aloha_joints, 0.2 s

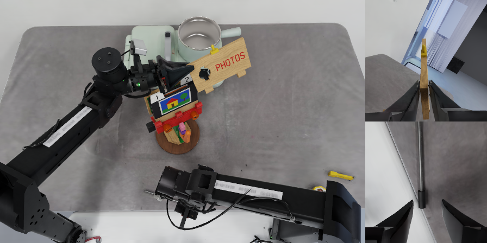R joints 70 88 63 -58 0 1, 105 -37 80, 4 8 -100, 94 -34 1, 37. L joints -27 96 75 23 50 -29, 379 -31 339, 26 -97 1, -84 -22 49, 10. Camera -12 -12 873, 42 -1 -91, -1 -100 0
[-0.466, 1.679, 1.304, 0.400, 0.871, -0.511, 0.11, 1.221, 1.542, 1.106, -1.017, 0.002, 0.012, 0.41]

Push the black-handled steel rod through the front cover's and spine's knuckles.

[-0.466, 1.681, 1.305, 0.405, 0.868, -0.511, 0.00, 1.238, 1.571, 1.084, -1.085, -0.013, 0.007, 0.41]
